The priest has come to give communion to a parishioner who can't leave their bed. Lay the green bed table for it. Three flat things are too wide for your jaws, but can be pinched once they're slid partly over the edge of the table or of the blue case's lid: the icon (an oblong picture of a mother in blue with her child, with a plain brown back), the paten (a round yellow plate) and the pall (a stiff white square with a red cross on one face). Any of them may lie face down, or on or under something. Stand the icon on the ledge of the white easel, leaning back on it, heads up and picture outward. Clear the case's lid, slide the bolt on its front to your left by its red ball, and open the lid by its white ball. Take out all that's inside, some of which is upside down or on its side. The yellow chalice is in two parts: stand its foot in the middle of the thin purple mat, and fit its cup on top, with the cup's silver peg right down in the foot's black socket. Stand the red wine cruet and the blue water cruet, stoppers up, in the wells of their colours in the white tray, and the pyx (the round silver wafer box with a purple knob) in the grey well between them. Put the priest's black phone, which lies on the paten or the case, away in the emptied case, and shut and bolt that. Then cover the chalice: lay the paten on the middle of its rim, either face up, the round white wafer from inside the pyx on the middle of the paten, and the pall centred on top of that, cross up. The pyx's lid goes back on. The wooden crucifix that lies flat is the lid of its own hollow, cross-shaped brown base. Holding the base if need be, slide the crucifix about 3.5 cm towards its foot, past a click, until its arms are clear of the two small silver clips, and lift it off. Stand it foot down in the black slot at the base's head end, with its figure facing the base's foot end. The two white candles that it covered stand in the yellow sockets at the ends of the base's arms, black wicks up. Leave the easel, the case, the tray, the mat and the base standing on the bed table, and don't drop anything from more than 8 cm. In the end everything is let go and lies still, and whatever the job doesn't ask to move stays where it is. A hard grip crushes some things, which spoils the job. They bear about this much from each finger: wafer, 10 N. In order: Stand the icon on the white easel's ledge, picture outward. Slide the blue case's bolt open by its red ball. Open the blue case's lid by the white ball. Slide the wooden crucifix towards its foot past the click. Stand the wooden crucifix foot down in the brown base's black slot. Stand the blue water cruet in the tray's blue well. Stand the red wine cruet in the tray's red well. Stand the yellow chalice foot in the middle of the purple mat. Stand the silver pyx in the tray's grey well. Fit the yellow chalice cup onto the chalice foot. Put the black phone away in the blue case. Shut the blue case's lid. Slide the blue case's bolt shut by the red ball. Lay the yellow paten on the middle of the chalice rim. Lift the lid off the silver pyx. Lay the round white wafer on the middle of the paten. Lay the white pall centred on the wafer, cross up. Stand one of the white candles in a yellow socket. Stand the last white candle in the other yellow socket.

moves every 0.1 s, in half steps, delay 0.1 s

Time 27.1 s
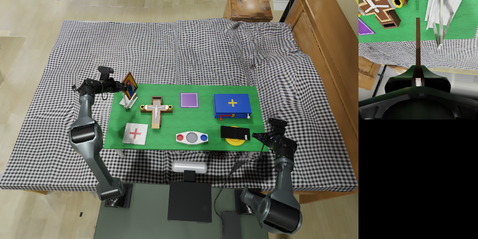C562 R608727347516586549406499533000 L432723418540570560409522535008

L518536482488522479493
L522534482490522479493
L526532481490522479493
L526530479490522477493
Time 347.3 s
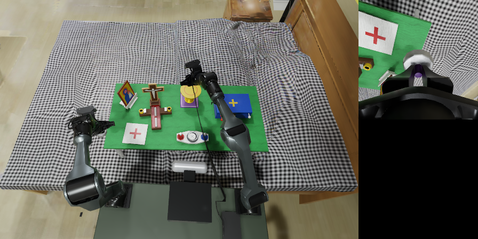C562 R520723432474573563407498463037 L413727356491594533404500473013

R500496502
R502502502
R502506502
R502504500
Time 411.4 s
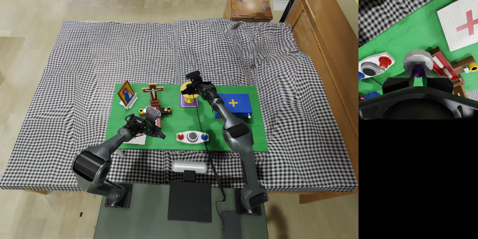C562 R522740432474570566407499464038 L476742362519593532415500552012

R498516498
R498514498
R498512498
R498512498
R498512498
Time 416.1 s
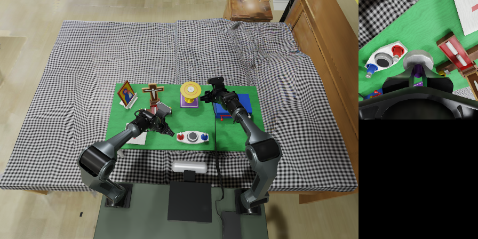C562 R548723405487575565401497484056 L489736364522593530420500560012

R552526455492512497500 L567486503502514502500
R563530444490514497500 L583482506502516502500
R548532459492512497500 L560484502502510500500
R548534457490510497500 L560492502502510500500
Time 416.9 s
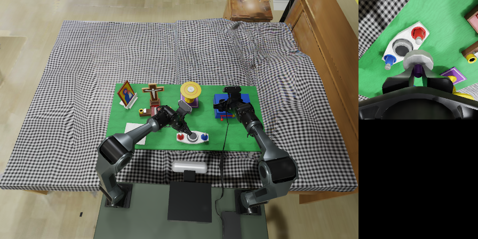C562 R565720390495576565400496498056 L510737366525593525428500570012

R553546449485512495500 L558520500504512498500
R564550439483514496500 L569528503504514498500
R548550455483510496500 L555514505506510495500
R550550453481510496500 L547520505507510493500
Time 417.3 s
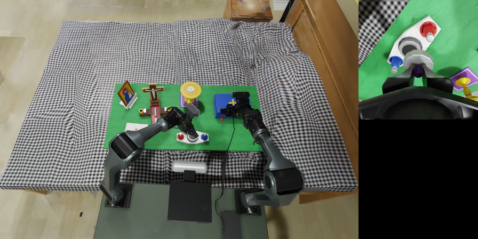C562 R573720382500576565400496505056 L519744366524594522432500574012

R553552447481512496500 L541530504507510493500
R564554435480514498500 L543544506507510493500
R545556451480510498500 L534528503507508493500
R545556451480510498500 L522502500507506493500
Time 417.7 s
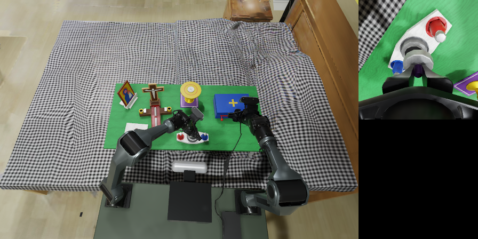C562 R582719374505577563401496512056 L524754367525594522436499577012

R551556445480510498500 L514480499505504493500
R562556434478512498500 L512472499505502493500
R543556450478508498500 L512472499505502493500
R543556450478508500500 L510472499505502493500
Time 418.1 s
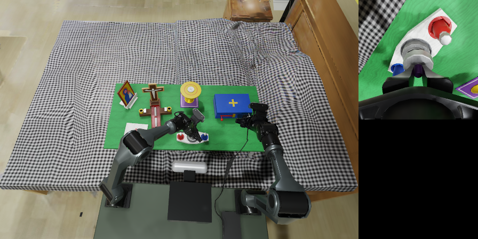C562 R590720366509578562402497519056 L525757367525594522437499577012

R549558445478510500500 L510474501505502493500
R556558438476512500500 L508476501506500495500
R541558452476508502500 L504484500
R534556458478508504500 L502492500
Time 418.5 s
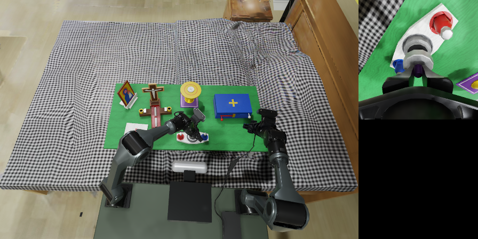C562 R599720358514579559403498526056 L526754366528593523437499578012

R529554463478506504500
R527554463478506504500 L496500502
R521554468478504506500
R515554472478504506500
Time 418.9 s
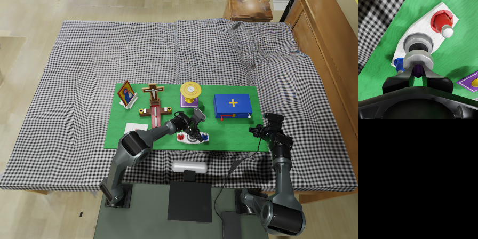C562 R604720353517580558405499530056 L526753366528593524437499578012

R512554477479502508500
R510556479479502508500
R508556481481502508500
R506556481481502508500
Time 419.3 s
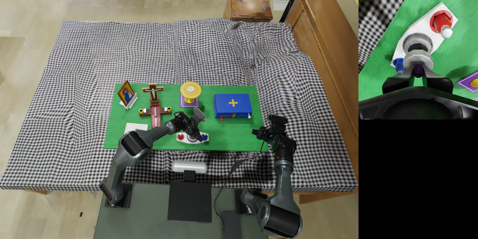C562 R607720350519580557405500532056 L526753366528593524437499578012

R506554481481502508500
R503554486481502508500
R499554490481500508500
R497554492481500510500
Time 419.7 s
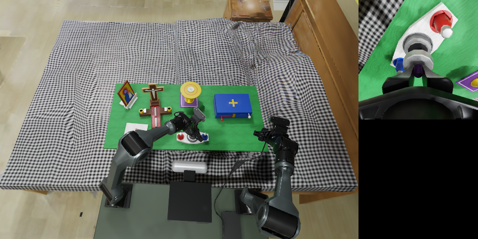C562 R609720349520580556406500533056 L526753366528593524437499578012

R497554492479500510500
R495554494481500510500
R493554495481498510500
R496548496483500508500
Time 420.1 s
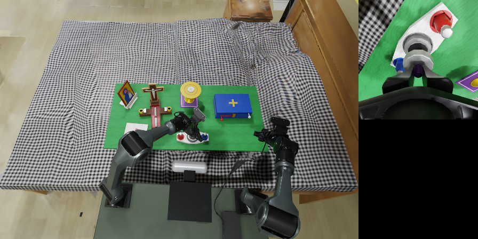C562 R609722348519582555406500533056 L526753366528593524437499578012

R496536496486500505500
R498522498492500503500
R498510498
R498504498
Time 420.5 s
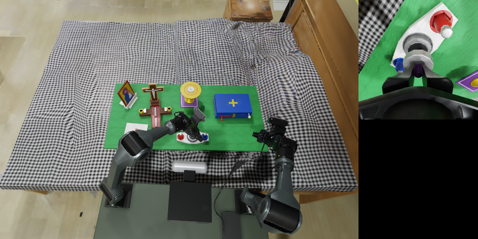C562 R609726348517585550406499533056 L526753366528593524437499578012

hold
hold
hold
hold
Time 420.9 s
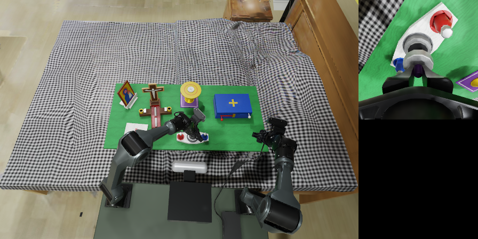C562 R608727348517585549406499533056 L526753366528593524437499578012

hold
L500510500
L500518500
L502524500
L502528500
L500526500
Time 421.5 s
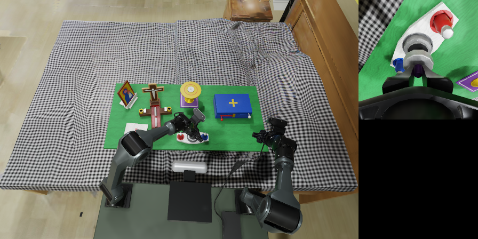C562 R608727348517585549406499533056 L526754367529593525437499578012

L500530498496502502500
L500530498
L500530498
L500524498
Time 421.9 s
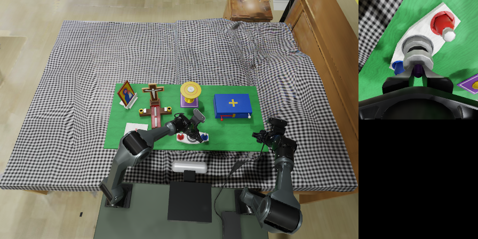C562 R608727348517585549406499533056 L526757367529593525437499578012

L500520496
L500516496
L502516496
L502520496
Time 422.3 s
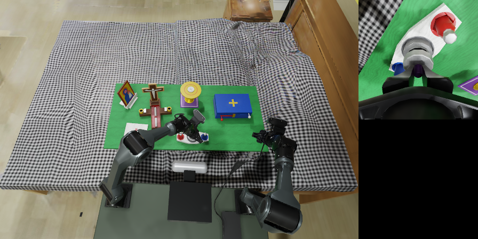C562 R608727348517585549406499533056 L526758367529593524438499578012

L502526498
L500524498
L500518498
L500512498
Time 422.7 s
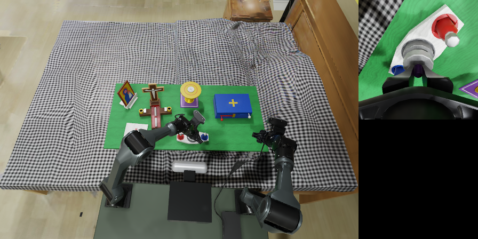C562 R608727348517585549406499533056 L526760366528593524438499578012

L500508498
L500508498
L500508498
L500506498
L500504498
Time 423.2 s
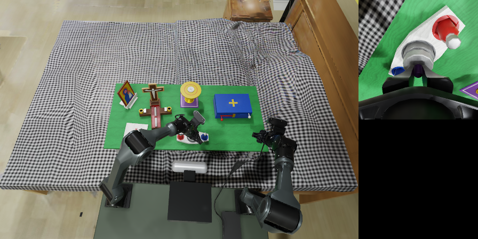C562 R608727348517585549406499533056 L526761366528593523438499578012

hold
L500502500
L500506500
L500504500
hold
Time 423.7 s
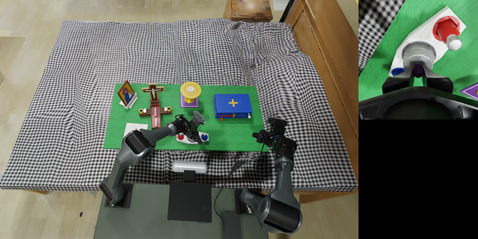C562 R608727348517585549406499533056 L526761366528593523438499578012

hold
hold
L500502500500500500518
L500502500500500500518
L500500498500500500511
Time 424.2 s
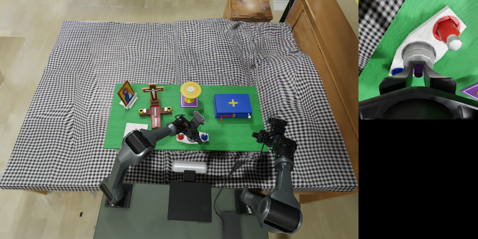C562 R608727348517585549406499533056 L526761366528593523438499578023

L498502498
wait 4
L496484496
L491466493
L489452491
L489438491
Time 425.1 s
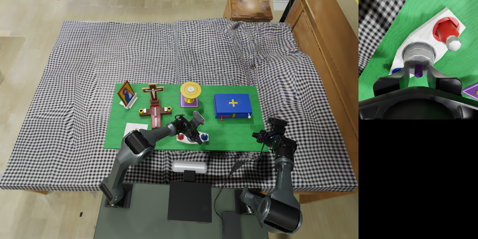C562 R608727348517585549406499533056 L526760366528593523438499578029

L491452495
L496470498
L498482502
L500486502
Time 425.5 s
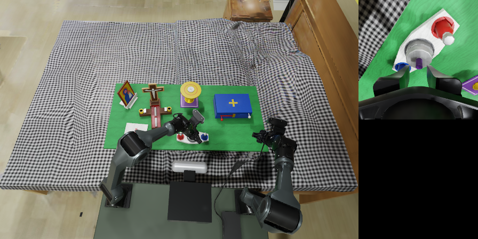C562 R608727348517585549406499533056 L525755365528593523438500579029

L500486504
L500486504
L500486504
L500488504
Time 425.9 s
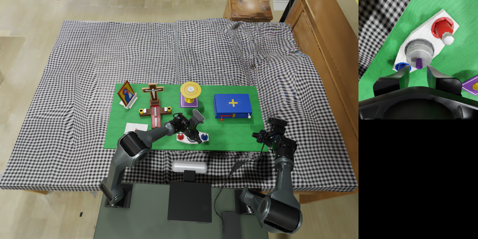C562 R608727348517585549406499533056 L525754364528593522438500579029

L500494504
hold
hold
hold
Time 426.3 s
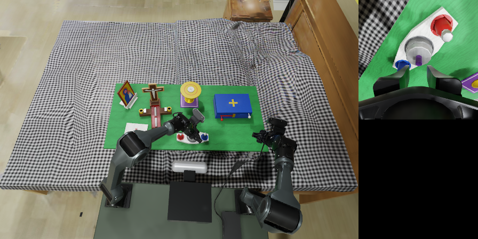C562 R608727348517585549406499533056 L525753365528593523438500578029

hold
L494476503502498498537
L490450503505498493537
L475418509509494489523
L461398514511490487505
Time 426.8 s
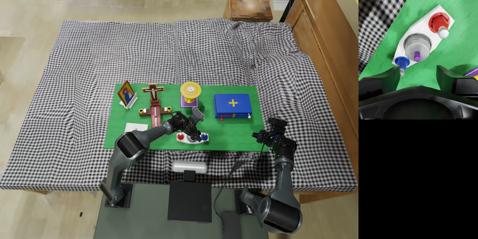C562 R608727348517585549406499533056 L524748366530592525437499578063

L434402521509484489500
L416412524507478491500
L410442527504476496500
L414464527500476498500
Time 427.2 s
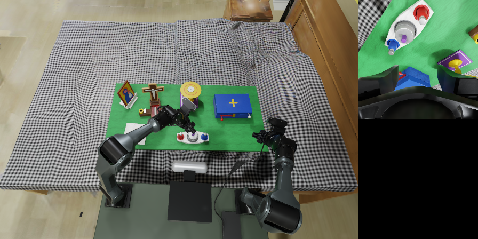C562 R608727348517585549406499533056 L514730370534588534431499572065

L418480524498476500500
L418494524496476500500
L418502526494476503500
L416508526492476503500
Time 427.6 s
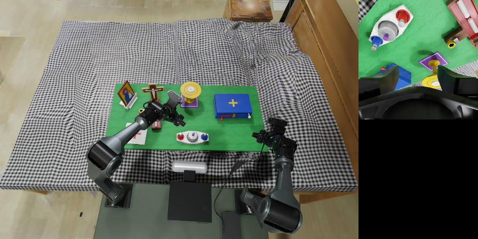C562 R608727348517585549406499533056 L500724374530587539422499562065

L418518526490474505500
L416524526488474505500
L418530526488474505500
L418538524486474505500
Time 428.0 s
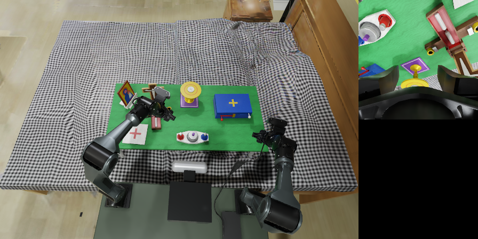C562 R608727348517585549406499533056 L486724379522589539413500550065

L420546524484474506500
L422552522482474506500
L424564522479476508500
L428574521475476509500
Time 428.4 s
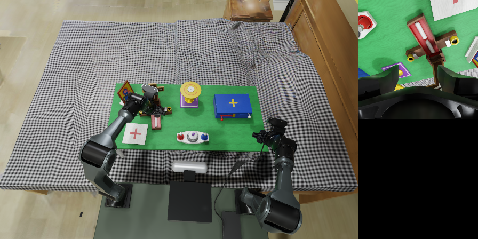C562 R608727348517585549406499533056 L472727383515592537407500537065

L430576521475476509500
L435578518475478507500
L437582516475480507500
L441586514473482507500
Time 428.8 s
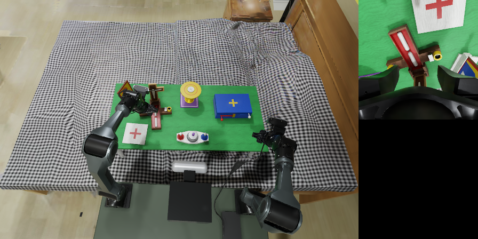C562 R608727348517585549406499533056 L461736387507596528403500525065

L449592511472482505500
L454596507470484505500
L460594502472486505500
L473572495476490504500
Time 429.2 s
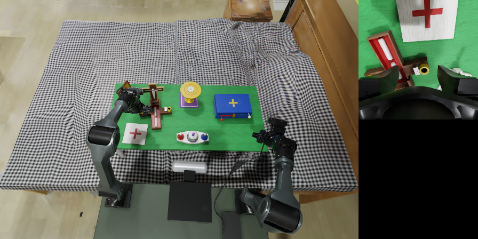C562 R608727348517585549406499533056 L452748390503598518401500515065

L481564492480494504500
L487558489480496504500
L491556487480496504500
L490552485482496502500
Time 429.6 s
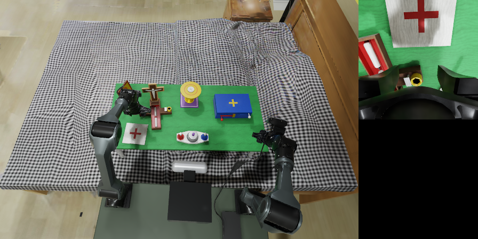C562 R608727348517585549406499533056 L449756392501599511401500512065

L492546485484496502500
L492540485484498502500
L494536484484498502500
L494534482486498503500
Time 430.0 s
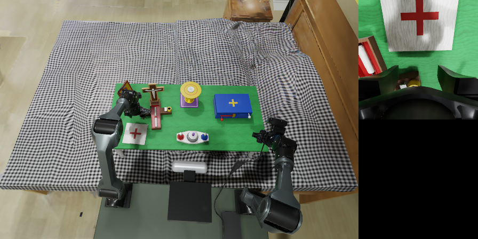C562 R608727348517585549406499533056 L448761392501600507401500511065

L494534480486498503500
L494534480486498501500
L496528480486498501500
L496522480488498501500
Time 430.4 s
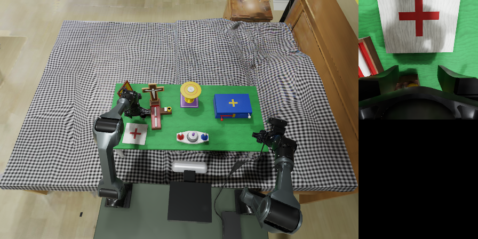C562 R608727348517585549406499533056 L448764392500600505400500510065

L498516480488500501500
L498516480488500501500
L498516480488500501500
L498516478488500501500
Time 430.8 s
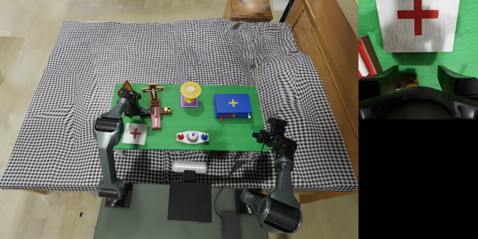C562 R608727348517585549406499533056 L447765392500600505400500509065

L498514482490500501500
L501508488
L501506492
L500502496
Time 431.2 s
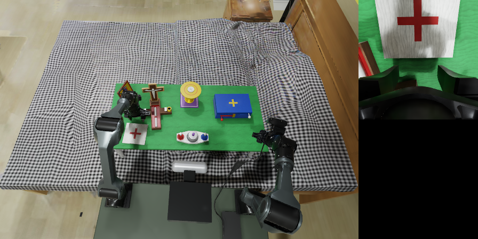C562 R608727348517585549406499533056 L447766390500600501400500509065

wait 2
L501508506504500500500
L501516512506498499500
L500518516508498499500
L499520514508498499500
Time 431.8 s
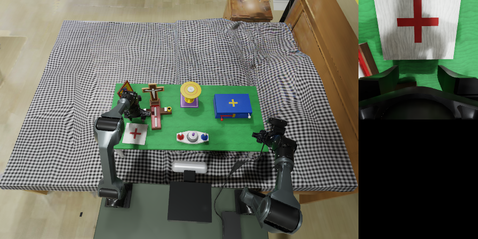C562 R608727348517585549406499533056 L447767390500600501400500509065

L501520510506498499500
L501518508
L501518508
L501518508
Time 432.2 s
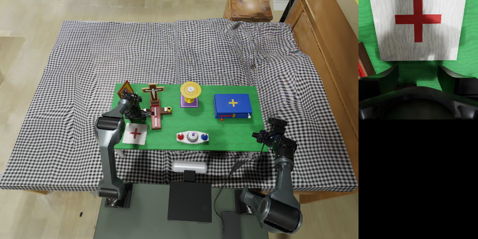C562 R608727348517585549406499533056 L447770391500600502400500509065

L499512506
L499508506
L501502506
L501502506
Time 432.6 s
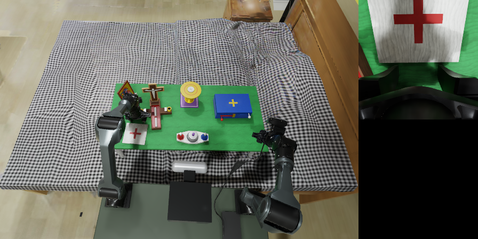C562 R608727348517585549406499533056 L447772391500600502400500509065

L501502506
L499502506
L501502506
L501502506
L501502506
L501502506
L497500494
L496498482
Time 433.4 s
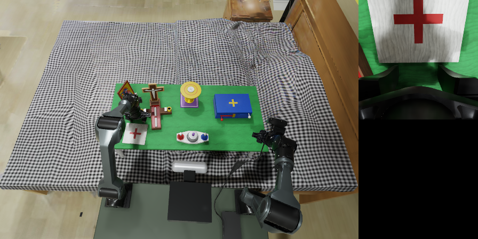C562 R608727348517585549406499533056 L447772391500600502400500509065

L493500475502494500500
L493502469498492500500
L493500469496492500500
L494500477496494500500
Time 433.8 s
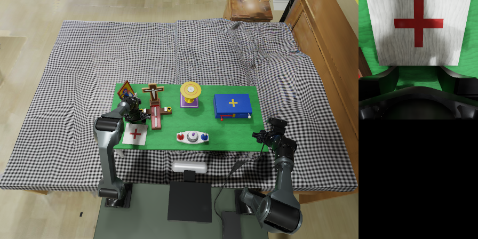C562 R608727348517585549406499533056 L447772389500600505400500507065

L494500477496494500500
L494502477496494500500
L493502475496494500500
L493500475496494500500
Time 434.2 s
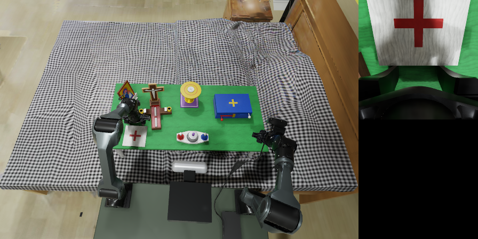C562 R608727348517585549406499533056 L446772386500600505400500503065

L494500478
L496500484
L497500488
L497500490
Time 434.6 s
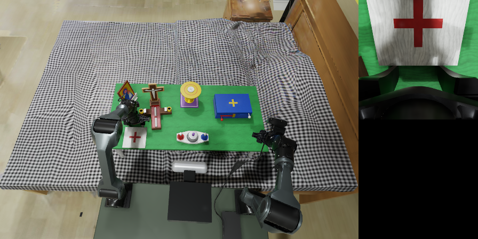C562 R608727348517585549406499533056 L446772384500600504400500501065

L499500490
L499500492
L499500492
L499500494
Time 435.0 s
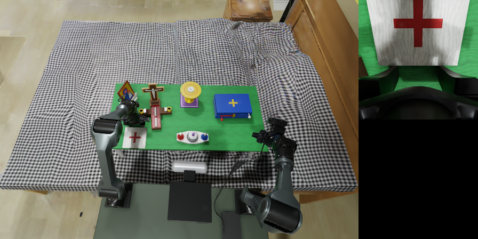C562 R608727348517585549406499533056 L446772384500600504400500501065

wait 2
L497500486500496500500
L496500476500492500500
L493502471500490500500
L495502472502488500500
L496500476502490500500
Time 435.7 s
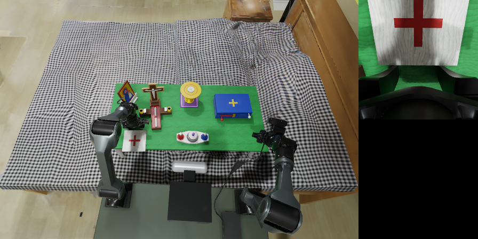C562 R608727348517585549406499533056 L445772378500600502400500496065

L496500480502490500500
L496500484502492500500
L499500494
L500500496
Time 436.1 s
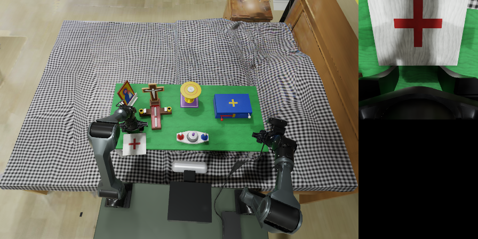C562 R608727348517585549406499533056 L444772374499600501400499491065

L500500496504496500500
L499500494504496500500
L499500494504494500500
hold
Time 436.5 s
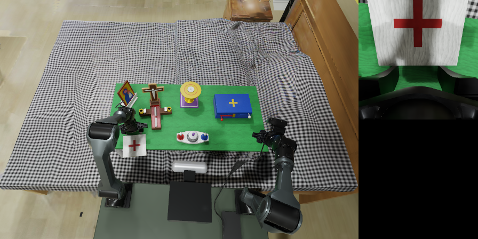C562 R608727348517585549406499533056 L444772371499600501401499488065

L500502504
L501502508
L501502508
L501500508
